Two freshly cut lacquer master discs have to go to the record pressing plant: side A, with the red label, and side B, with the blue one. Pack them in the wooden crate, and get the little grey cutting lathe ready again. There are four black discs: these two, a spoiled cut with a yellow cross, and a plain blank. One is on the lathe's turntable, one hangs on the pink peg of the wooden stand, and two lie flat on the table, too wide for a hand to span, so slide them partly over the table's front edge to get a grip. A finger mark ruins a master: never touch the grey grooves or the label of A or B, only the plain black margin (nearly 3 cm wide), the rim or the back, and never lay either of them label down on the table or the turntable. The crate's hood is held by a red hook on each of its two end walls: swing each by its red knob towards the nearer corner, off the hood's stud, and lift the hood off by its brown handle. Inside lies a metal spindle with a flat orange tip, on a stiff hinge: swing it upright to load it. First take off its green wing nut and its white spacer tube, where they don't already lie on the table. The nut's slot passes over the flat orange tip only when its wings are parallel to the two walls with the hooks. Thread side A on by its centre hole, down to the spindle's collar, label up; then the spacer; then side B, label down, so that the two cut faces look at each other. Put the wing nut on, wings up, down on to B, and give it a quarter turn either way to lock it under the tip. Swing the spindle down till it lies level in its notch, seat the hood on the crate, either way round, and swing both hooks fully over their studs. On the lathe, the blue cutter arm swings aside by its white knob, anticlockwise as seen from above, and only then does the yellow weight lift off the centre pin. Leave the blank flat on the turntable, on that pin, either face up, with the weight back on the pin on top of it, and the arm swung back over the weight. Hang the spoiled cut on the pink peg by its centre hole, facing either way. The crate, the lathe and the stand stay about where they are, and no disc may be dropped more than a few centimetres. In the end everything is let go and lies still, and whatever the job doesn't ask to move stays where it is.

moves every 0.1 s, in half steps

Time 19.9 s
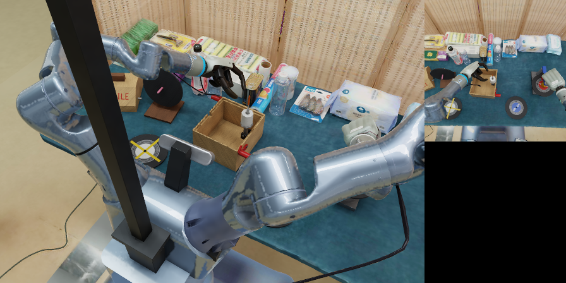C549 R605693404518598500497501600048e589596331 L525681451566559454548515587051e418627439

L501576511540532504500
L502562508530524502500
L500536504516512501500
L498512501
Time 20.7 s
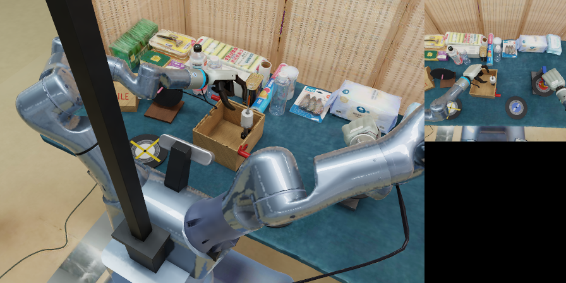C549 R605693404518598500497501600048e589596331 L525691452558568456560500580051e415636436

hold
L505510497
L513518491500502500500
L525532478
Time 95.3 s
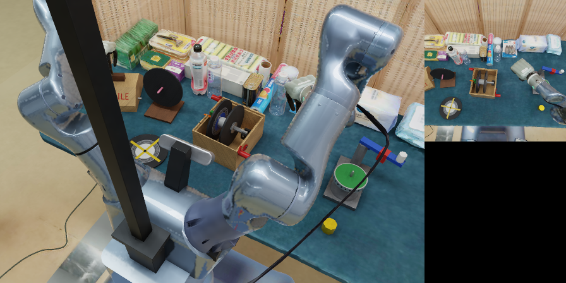C549 R564681430485599497481500598030e561577362 L415710517516599500503500600045e423609440

L504550498
L504548498
L503526501502500499460
L500508500502500499460
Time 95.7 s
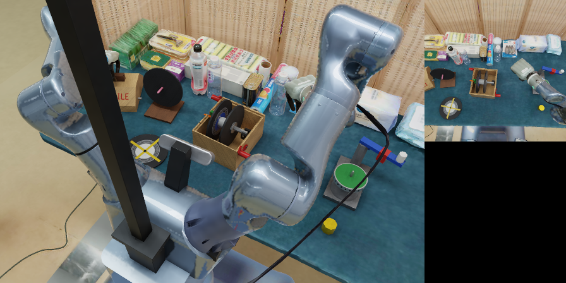C549 R564681430485599497481500598030e561577362 L416719516516599499503500600023e424617441

L498496505502500499478
L499498503500500500486
L499498503500500500486
L500496504502500499486
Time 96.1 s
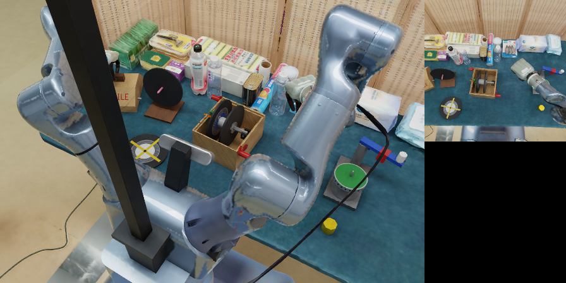C549 R564681430485599497481500598030e561577362 L416719516516599499504500600020e424617441

L499496503
hold
hold
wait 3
L500490500
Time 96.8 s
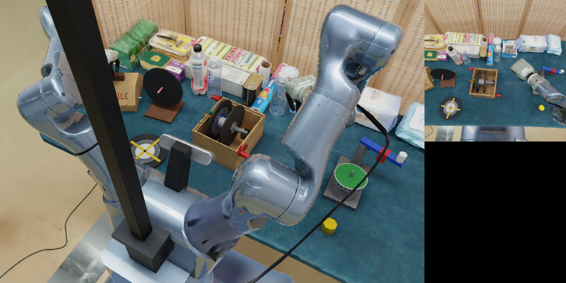C549 R564681430485599497481500598030e561577362 L415718516516599500504500600020e424616441

L500480500
L502458504
L504444503
L499408498505494506490
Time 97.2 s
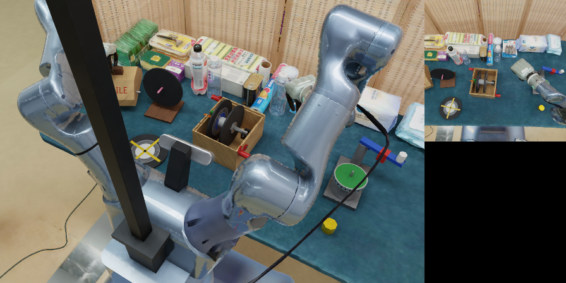C549 R564681430485599497481500598030e561577362 L415709516515599500503500600020e425607439

L498382492512488510490
L512368492515484508490
L522372486515486508490
L548384475514488509490
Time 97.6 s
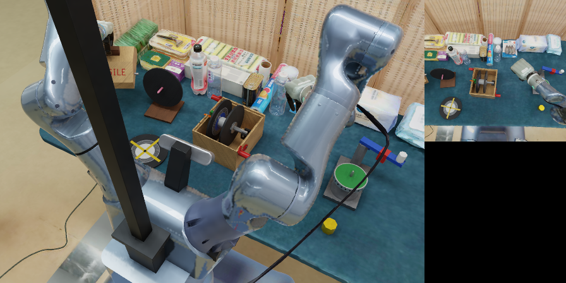C549 R564681430485599497481500598030e561577362 L419684512508599509494491599020e436588433

L561392470514490509490
L583412461510496506490e571434436
L590426456507498505490e568446431
L603446451505502502490
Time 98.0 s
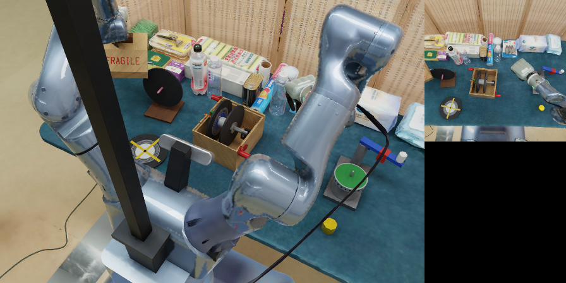C549 R564681430485599497481500598030e561577362 L436667503502599516493485599020e451575419

L608458448504506503490
L610474443500508504490
L613480444499510503490
L614492441497514499490
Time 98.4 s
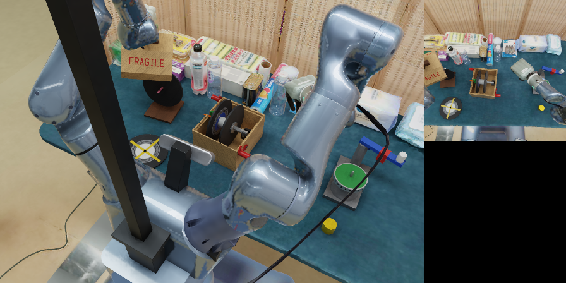C549 R564681430485599497481500598030e561577362 L456662494501599516498484599020e463571406

L615500440495516498490
L614508437494518501490
L616508437495520498490
L614514437494524497490e509498470
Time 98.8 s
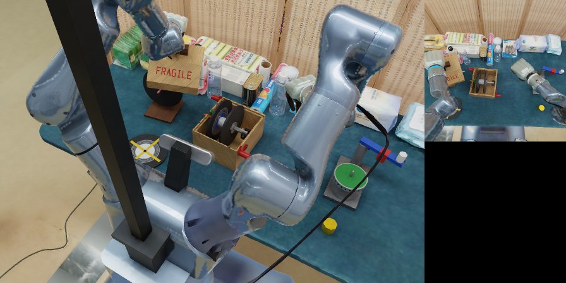C549 R564681430485599497481500598030e561577362 L482663479504599511513489598020e471571393

L612518437493526495490e502498483
L608520435490530494490
L607522433490532494490
L604532428487538493490
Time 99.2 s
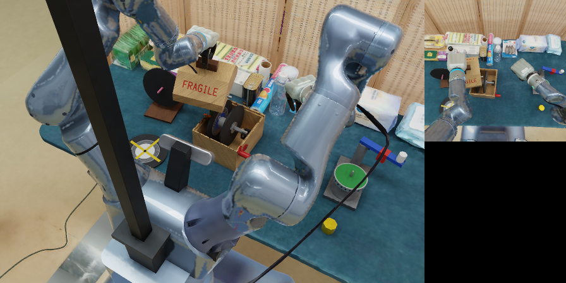C549 R564681430485599497481500598030e561577362 L505668466511599502534494594020e471571391

L601534425485544492490
L571530441489538497490e488502533
L549520459492526497490
L522508482496512497490
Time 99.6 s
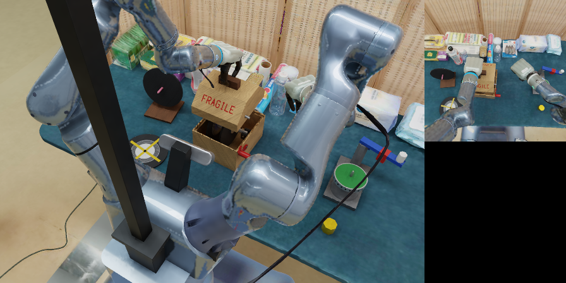C549 R564681430485599497481500598030e561577362 L518673455514599492554500584020e470571396

L506502495
hold
hold
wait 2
L501516502
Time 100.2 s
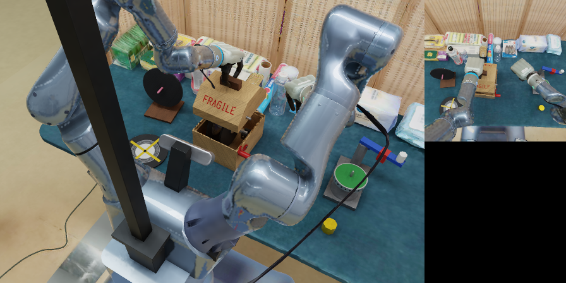C549 R564681430485599497481500598030e561577362 L519673454514599492555499584020e470571396

L502534504498500501490
L500554504495502503490
L503560505495504503490
L500558504492502502490
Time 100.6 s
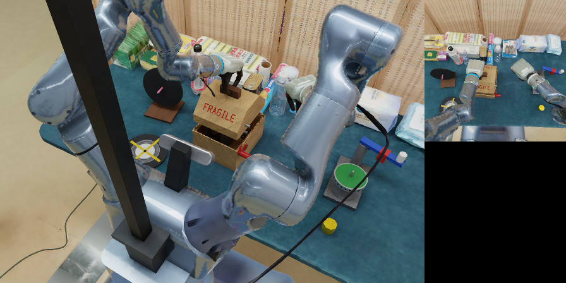C549 R564681430485599497481500598030e561577362 L519682455514598489555502583020e473577402

L501552502488502499490
L501538502493502499490
L499528498
L501516502
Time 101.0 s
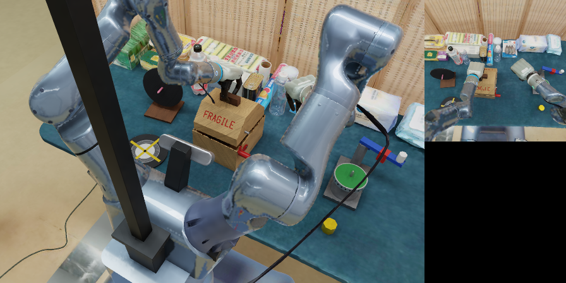C549 R564681430485599497481500598030e561577362 L519691456514598484556506583020e474582408

L499510507
L498504510
L497502511
L499504507503500501490
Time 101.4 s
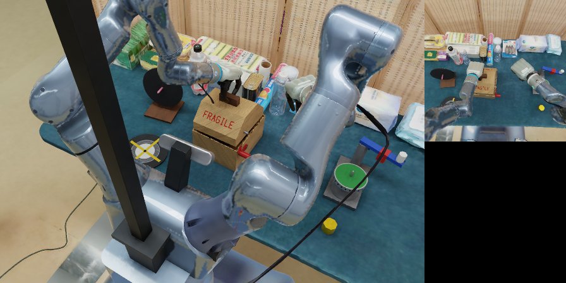C549 R564681430485599497481500598030e561577362 L519692457514598484556506583020e474584409

L500506504505498502490
L499510498508498503490
L500512496510500502490
L500512496510500502490
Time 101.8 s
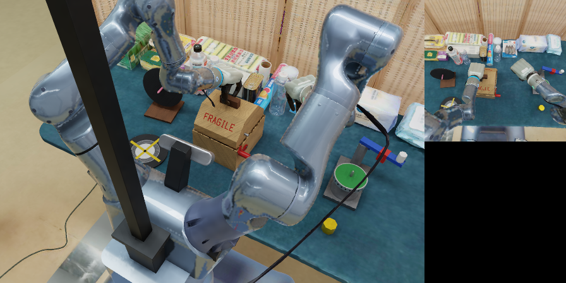C549 R564681430485599497481500598030e561577362 L519694456513598489556502583020e478586407

L500510496509500504490
L497506499505500502490
L496504502
L497502504
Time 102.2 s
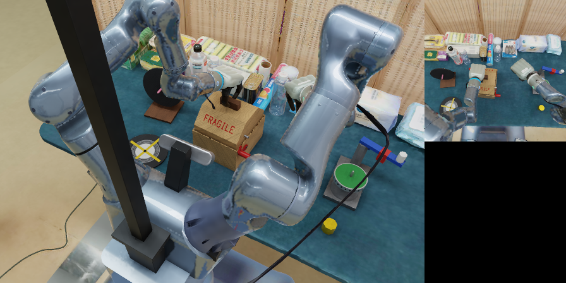C549 R564681430485599497481500598030e561577362 L519694455513599491556500583020e480588406

hold
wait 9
R503512492503506510500 L497500504501498502533
R502526483505512522500 L497500504501498502533
R500552469508522537500 L497500504500498500521
